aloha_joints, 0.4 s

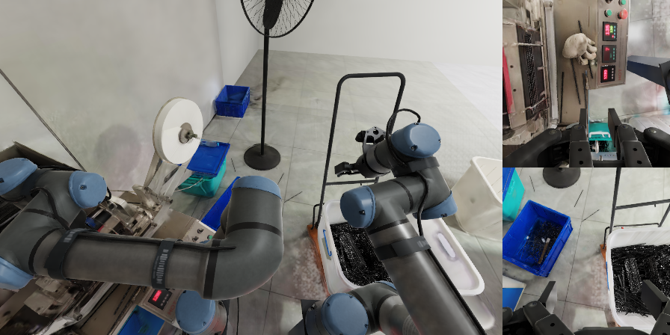R joints -72 -54 -112 -76 82 16, 376 -281 1113, 48 0 -88, -1 -100 -1, 88. L joints -1 -66 -106 -98 90 108, 135 535 1039, 0 -1 -100, -34 -94 0, 24. Camera -118 43 1648, 69 4 -72, 5 -100 -1
[-0.017, -1.150, -1.855, -1.708, 1.569, 1.890, 0.28, -1.262, -0.944, -1.962, -1.326, 1.431, 0.272, 1.00]

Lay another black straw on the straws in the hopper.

[0.018, -1.173, -2.169, -1.372, 1.569, 1.913, 0.27, -1.262, -0.944, -1.962, -1.326, 1.431, 0.272, 1.00]
